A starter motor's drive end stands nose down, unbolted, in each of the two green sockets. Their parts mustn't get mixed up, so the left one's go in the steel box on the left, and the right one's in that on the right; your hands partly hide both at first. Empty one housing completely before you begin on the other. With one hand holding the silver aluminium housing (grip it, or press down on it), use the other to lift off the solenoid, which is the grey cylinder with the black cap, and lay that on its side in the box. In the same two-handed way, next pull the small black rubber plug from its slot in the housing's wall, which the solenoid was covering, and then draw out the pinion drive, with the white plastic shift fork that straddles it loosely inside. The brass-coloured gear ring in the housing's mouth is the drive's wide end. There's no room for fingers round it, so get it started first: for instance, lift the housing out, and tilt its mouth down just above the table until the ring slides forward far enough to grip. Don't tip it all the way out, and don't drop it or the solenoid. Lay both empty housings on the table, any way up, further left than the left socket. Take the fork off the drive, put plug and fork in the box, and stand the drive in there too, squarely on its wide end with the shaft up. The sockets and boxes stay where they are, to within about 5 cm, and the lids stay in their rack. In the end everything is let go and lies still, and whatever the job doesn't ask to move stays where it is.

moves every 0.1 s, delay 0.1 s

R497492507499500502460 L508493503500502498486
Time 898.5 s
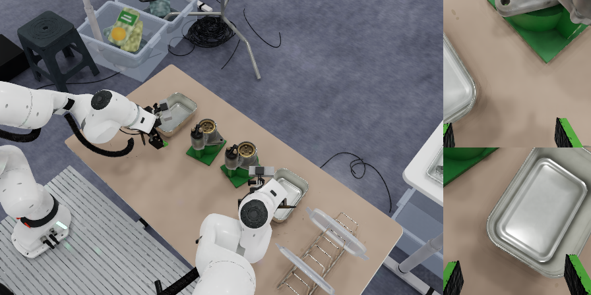C557 R530799391517585550599484494090e486693264 L440807464539589523532510406090e330693398

R495485513498500503460 L516487506499503497486
R489470528496500507460 L531474511498507493489
R486462537495500510460 L541467515497510491500
R482457547493499512460 L547461516496512489500
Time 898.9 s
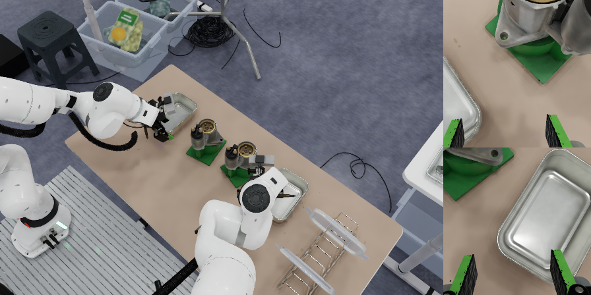C557 R526790399512587547599490494065e487693266 L449799467546587519526507404076e331693401

R482459549493499513460 L547461515496514488500
R479466553492500515460 L544462513496516485500
R477470555491499516460 L541464511496517484500
R474481558490499518468 L532470506496519482500
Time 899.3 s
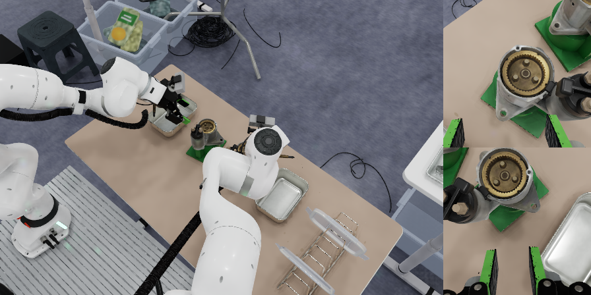C557 R518774419493592538599509494028e492695281 L467783472564577503506499400076e336694408

R473490561489500520477 L527473502495521480500
R472510559489499520486 L508488494495521480500
R472523556489499520500 L497496489495521480500
R475537546490499519500 L482508481496519481500
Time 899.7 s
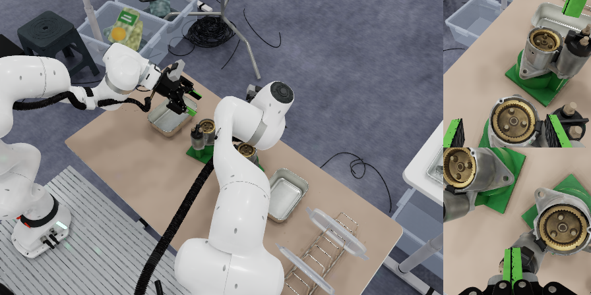C557 R506775442467591523593536491000e499706309 L474775471579556476475495403076e341695411

R479542539491499517500 L474513480496517482500
R483540529494500513500 L472517480497513487500
R486535522495500510500 L475515483498510490500
R491521512497500507500 L484510488499507494500
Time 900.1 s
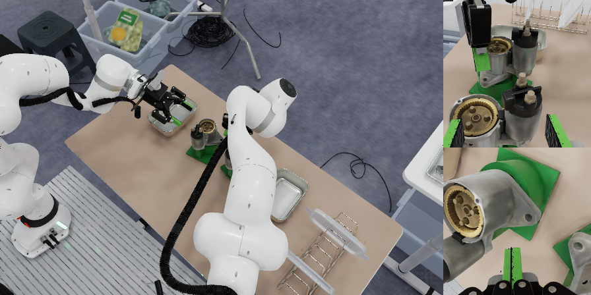C557 R497794457447584513583554486000e506727331 L464780463582536455453499412076e342696413

R495513508498500505500 L488508492498504495500
R498504504 L495503498
R498500501
R499497500
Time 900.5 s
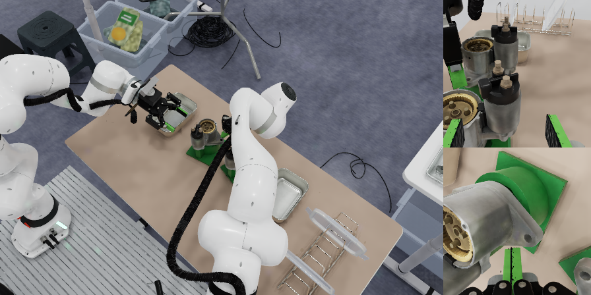C557 R495799460443581511580558485000e508735336 L460783460581531450448500415076e344696414

R500498500
hold
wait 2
R498506500 L508505495
R495512501 L516510490
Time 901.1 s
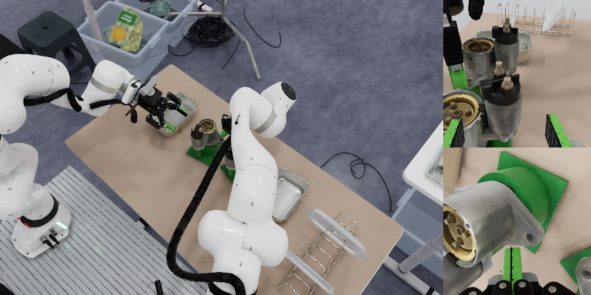C557 R495799460442581511580559485000e508735336 L460783460581531450448500415076e345696414

R493519502500499500500 L524516486
R492521503 L527516486
R496516503 L522511489
R498511502 L518508491
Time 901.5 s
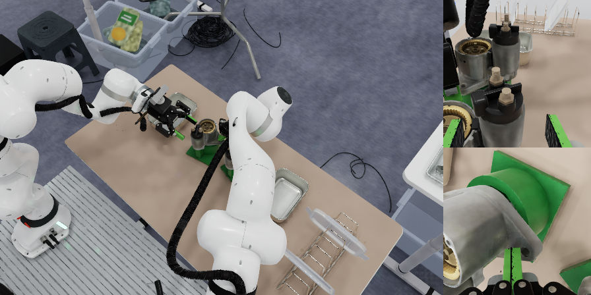C557 R493806460442581510580559485000e507736337 L469788454581531450448499415076e352698413

R500506500 L513505494501500500460
R500507500 L513505494501500500460
R500507500 L508503497500500500460
R500507500 L503501500500500500460
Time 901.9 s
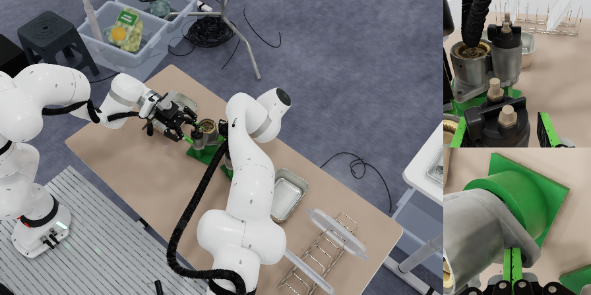C557 R492807460442581510580559485000e507737337 L475791450581531450448500415057e356699412

R500507500 L498500500500500500460
R500507500 L497500498500500500460
R500507500 L497489498500500500460
R500507500 L497478498501500500460
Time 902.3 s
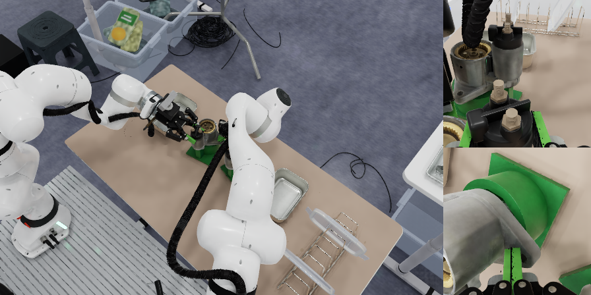C557 R492807460442581510580559485000e507737337 L475791450581531451448500414050e355698412

R500507500 L499463499
R500507500 L498457499
R500507500 L492471512500497507490
R500507500 L486485524500494513490
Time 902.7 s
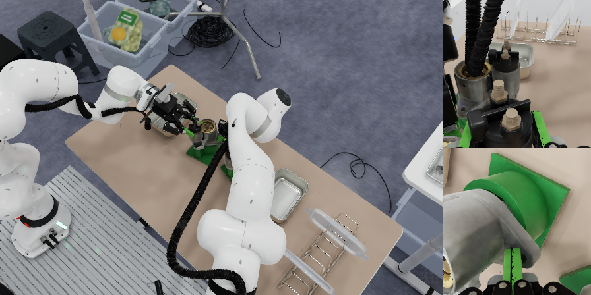C557 R492807460442581510579559485000e507737337 L474779451581533452449499414050e346696412

R500507500 L478499541501490521490
R500507500 L473506548501488526490
R500507500 L473511551503487530490
R500507500 L476510546502488529490
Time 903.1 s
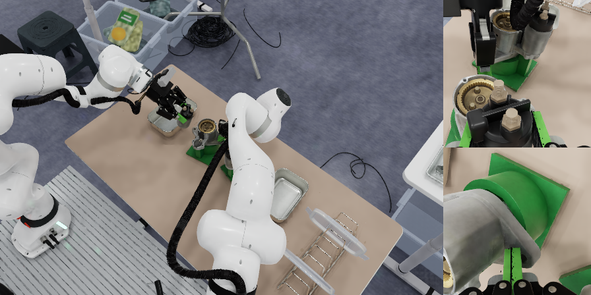C557 R492807460442581510579559485000e507737337 L464781468572559465466486407050e340695412

R500507500 L480513544502487529490
R500507500 L481516545502486530490
R500507500 L483516540502487530490
R500507500 L485515537501487530490
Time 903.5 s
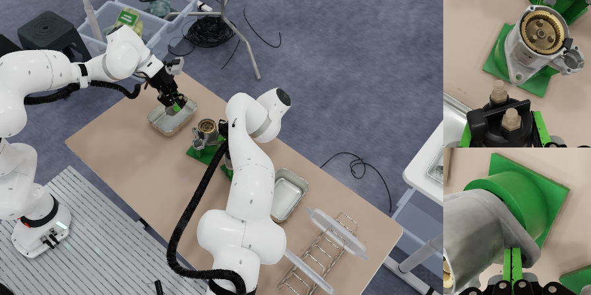C557 R492807460442581510579559485000e507737337 L455789486546586479493480402050e348697413

R500507500 L487516535501486530490
R500507500 L489517534502486530490
R500507500 L493517530502487530490
R500507500 L494518527502487530490
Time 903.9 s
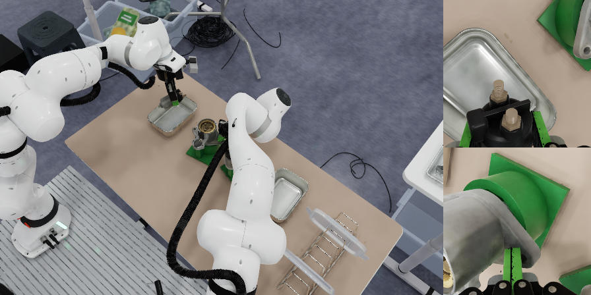C557 R492807460442581510579559485000e507737337 L449798500508599487522485404050e368706417

R500507500 L497519522502488526490
R500507500 L498519518501490523490
R500507500 L498526511500494514490
R500507500 L499533508500497507490
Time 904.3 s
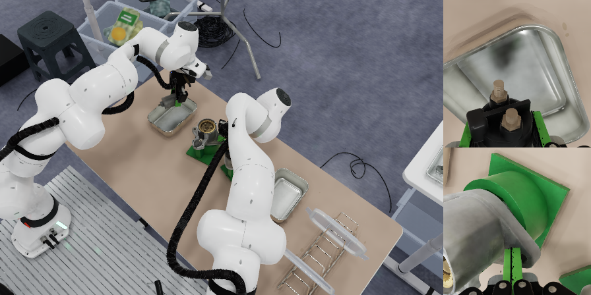C557 R492807460442581510579559485000e507737337 L448809507475596487540498408050e388723423

R500507500 L500532502
R500507500 L499525500
R500507500 L500513501
R500507500 L499509502
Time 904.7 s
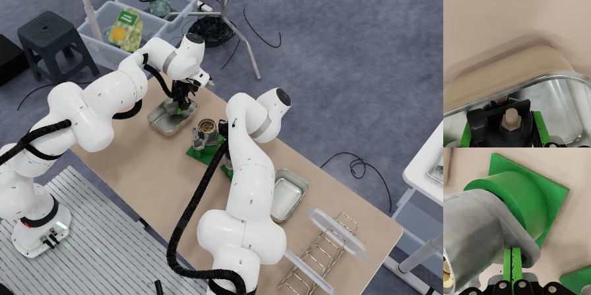C557 R492807460442581510579559485000e507737337 L448822508471595487542500409050e392729426

R500507500 L499504502
R500507500 L500503501
R500507500
R500507500
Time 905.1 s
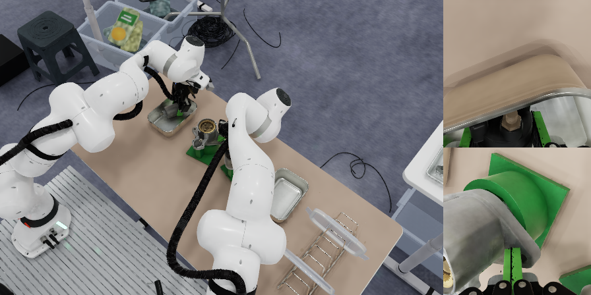C557 R492807460442581510579559485000e507737337 L448825508472595487542500409050e392730426

R500507500
R500507500
R500507500
R500507500
R500507500
R500507500
R500507500 L500500501500500500514
R500507500 L500500501500500500511
R500507500 L500489501500500500511
R500507500 L499479500
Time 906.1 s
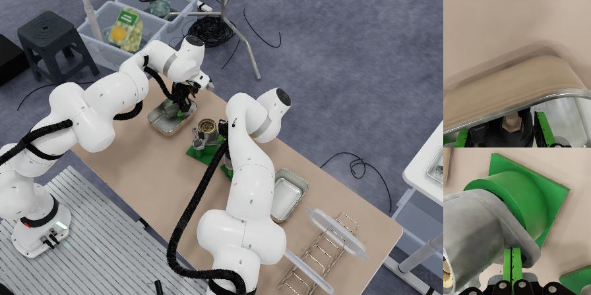C557 R492807460442581510579559485000e507737337 L448825509472595487542500409059e392730426

R500507500 L499461498
R500507500 L498453497
R500507500 L505454483502495499473
R500507500 L512460469503490497473
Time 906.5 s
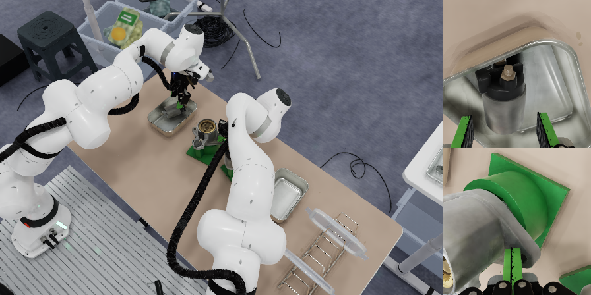C557 R492807460442581510579559485000e507737337 L448809508473595487543500410059e389725425

R500507500 L519468452505487495477
R500507500 L521472447506484494487
R500507500 L522478443506483493500
R500507500 L523481443506483493500
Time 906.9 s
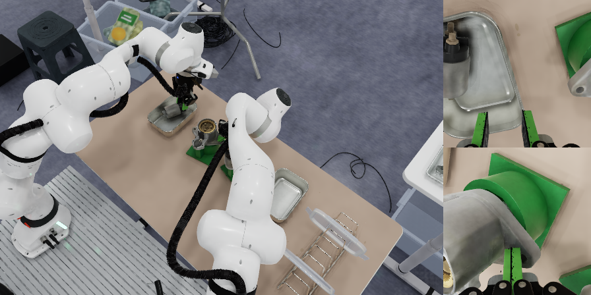C557 R492807460442581510579559485000e507737337 L459794486485598490563502423034e380712413

R500507500 L525487445507482493500
R500507500 L526490445507482494500
R500507500 L523496453506485495500
R500507500 L519499462505487495500
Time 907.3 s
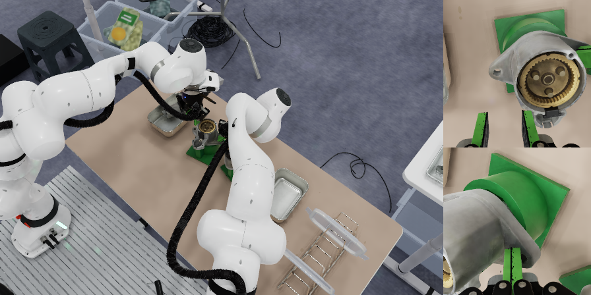C557 R492807460442581510579559485000e507737337 L470789466495600496579502439034e372705404

R500507500 L512501477503491496500
R500507500 L507501483501494498500
R500507500 L502500493500497500500
R500507500
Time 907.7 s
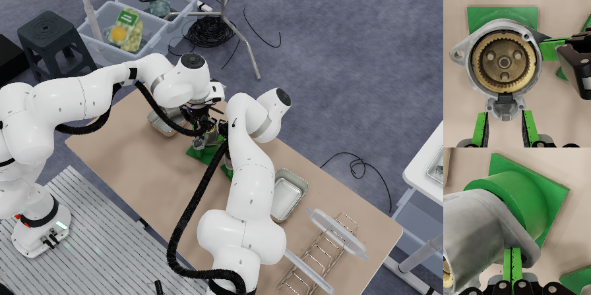C557 R492807460442581510579559485000e507737337 L475789456500600500586500448034e369703401

R500507500 L498500501
R500507500 L498500501
R500507500
R500507500
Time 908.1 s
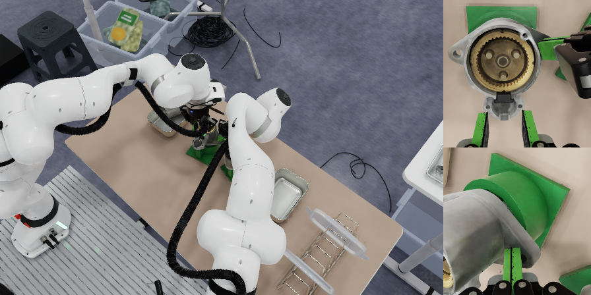C557 R492807460442581510579559485000e507737337 L475789456500600500586500449034e369703401

R500507500
R500507500
R500507500 L500509500
R500507500 L500517499
R500507500 L501522499
R500507500 L502519499
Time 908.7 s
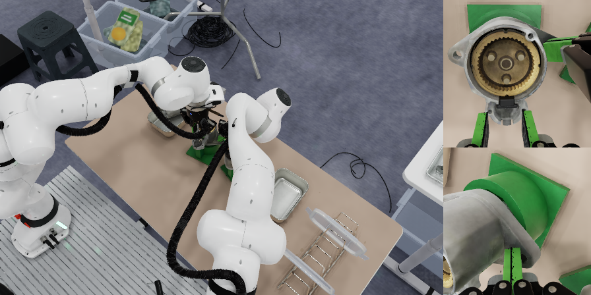C557 R492807460442581510579559485000e507737337 L474794456499600500586501449034e369703401

R500507500 L501514500
R500507500 L501513501
R500507500 L502508500500500499466
R500507500 L502504500500500499466
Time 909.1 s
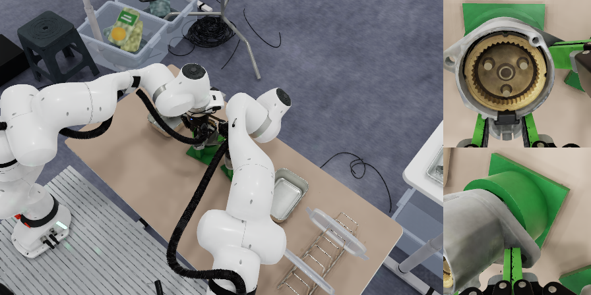C557 R492807460442581510579559485000e507737337 L475799456499600500586501449032e371704400

R500507500 L501500500500500499469
R500507500 L500500500500500500479
R500507500 L500490500500500500480
R500507500 L500481500500500500480
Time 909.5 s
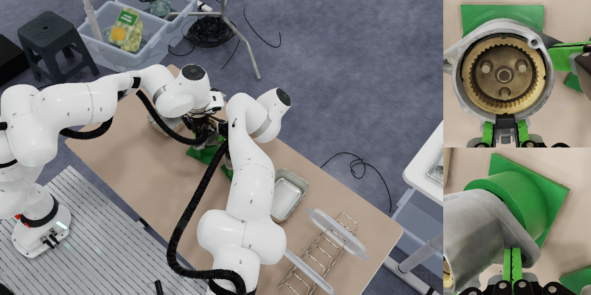C557 R492807460442581510579559485000e507737337 L475800456500600500586500449020e370704401

R500507500 L499471500
R500507500 L499469501
R500507500 L487478510502501501490
R500507500 L476486519503501502490
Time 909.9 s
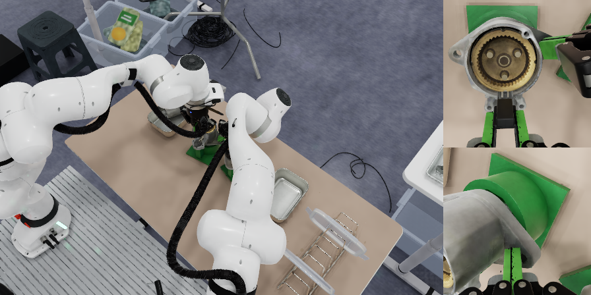C557 R492807460442581510579559485000e507737337 L474789456500600501585501448020e367702402

R500507500 L459500532505501503490
R500507500 L450506539507502503490
R500507500 L447516541508503503490
R500507500 L449520540507503502490
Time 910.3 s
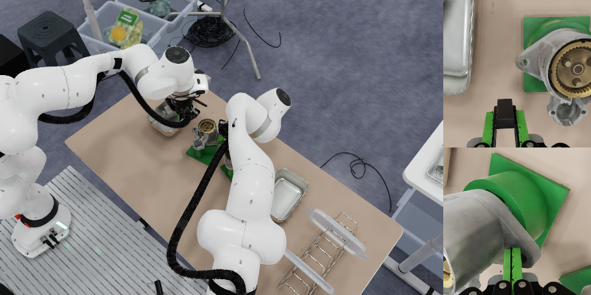C557 R492807460442581510579559485000e507737337 L457789470495599509584509447020e357698406

R500507500 L452527539507502502490
R500507500 L453531538507502502490
R500507500 L460536531506502502490
R500507500 L467537527505502502490
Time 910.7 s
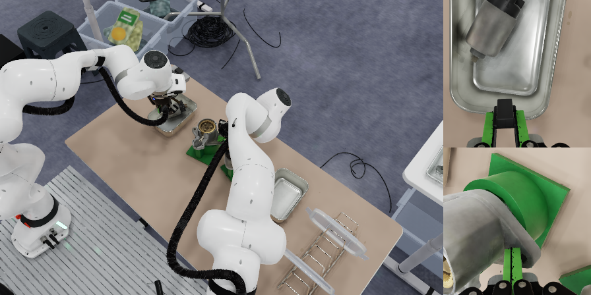C557 R492807460442581510579559485000e507737337 L436800486491598519582518445020e348696410

R500507500 L483540515503501501490
R500507500 L494543507
R500507500 L502537501
R500507500 L502529501
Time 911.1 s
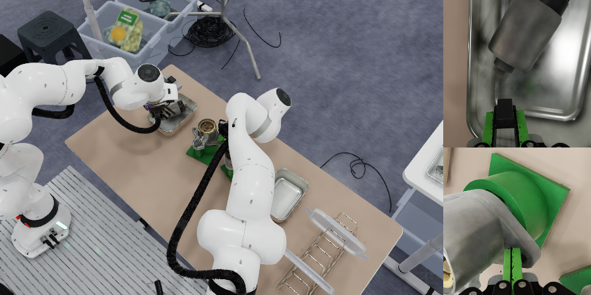C557 R492807460442581510579559485000e507737337 L429817492490597522581521445020e352697410

R500507500 L502516501
R500507500 L500512501
R500507500 L501508501
R500507500 L501507501
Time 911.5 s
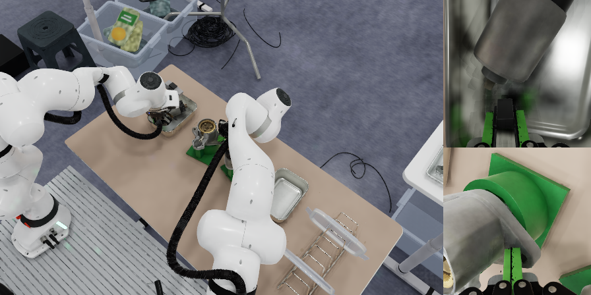C557 R492807460442581510579559485000e507737337 L429824492490597522581521445020e358699410

R500507500 L501504501
R500507500
R500507500
R500507500
R500507500
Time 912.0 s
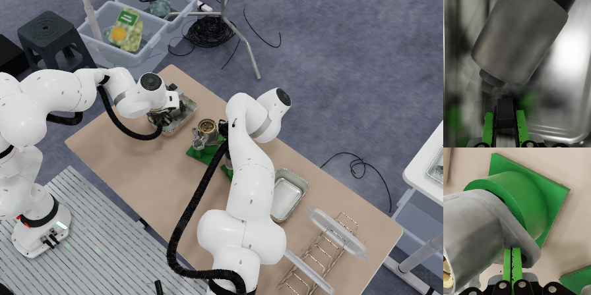C557 R492807460442581510579559485000e507737337 L429825492490597522581521445020e359699410

R500507500
R500507500
R500507500
R500507500 L501500500500500500514
R500507500 L501500500500500500508
R503499499 L501489500500500500508
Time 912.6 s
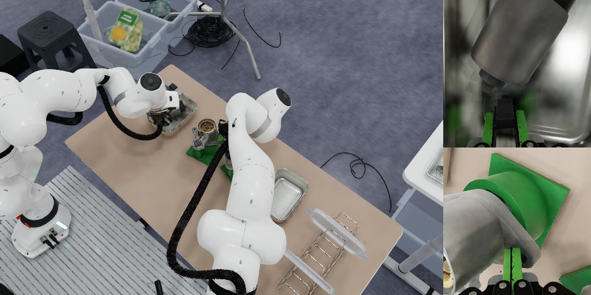C557 R492807460442581510579559485000e507737337 L429825492490597522581521445024e359699410

R505491499 L500477500
R509478498 L499461500
R510468497 L499456499500501500500
R507469499501500503540 L514467504499508497500
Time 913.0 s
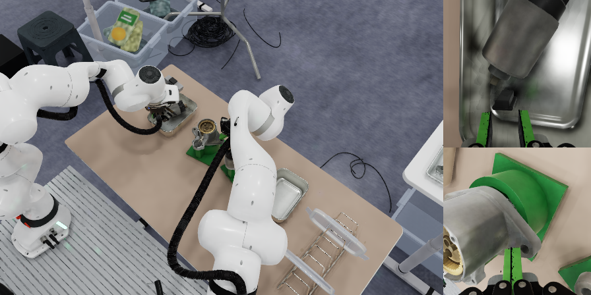C557 R495802460442581510580559485000e508736336 L430815492491597522581520444028e354698410

R503474501503500506540 L529481508497513493500
R499477503504501509540 L544498512495519489540
R498486502503500506536 L530503509496514493540
R496485502503500507527 L531505509496515492540
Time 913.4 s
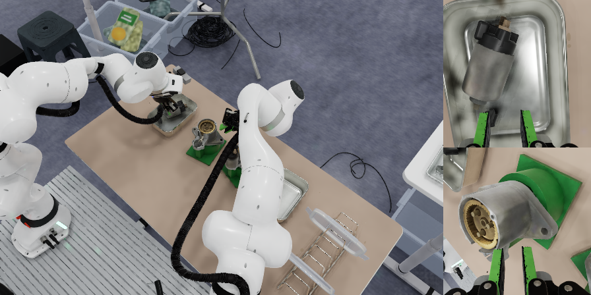C557 R496791460436576514574566487024e510735335 L443808496506598519569509428036e355698411

R496492502502500505518 L522500505497512494540
R498485502503501508510 L531500507495515490540
R498490501502500505500 L520501503497512494531
R496485502504501507500 L532500505495516490521
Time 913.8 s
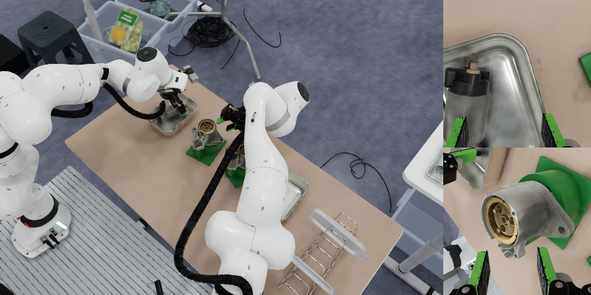C557 R495786461430569516568572489047e512734334 L453809498519597511554499416074e362701412

R496491501502500505500 L520501503497513494512
R496486502503501508500 L530499503495517489500
R495482503504501510500 L534498502495524487500
R494477504506502512500 L541496500492529483500
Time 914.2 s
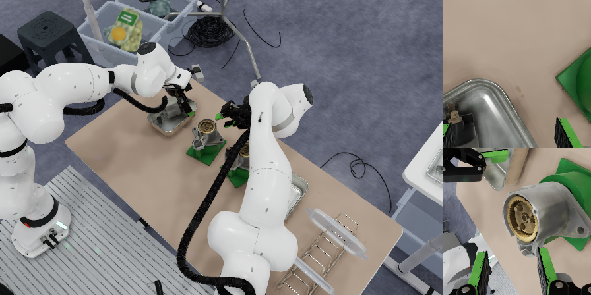C557 R493780462423561520560579491047e514734333 L464810499533594500531489405090e368705417

R494478502505501512500 L535498501492528485500
R492478502505501512500 L532492494492528484500
R492478503505501512500 L528489491493528484500
R493479502506502512500 L522489489493528484500
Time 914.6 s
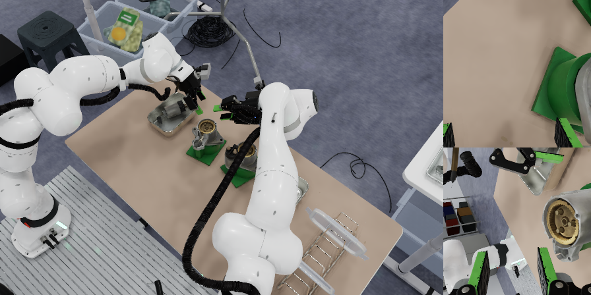C557 R490770463414545525545589496047e517732331 L478809498548583473486477404090e374713428

R493479502506502512500 L519489487493528485500
R492479501505502512500 L514486483493529485500
R491479502505501512500 L510484482494529485500
R491480502505501512500 L505483479493528485500
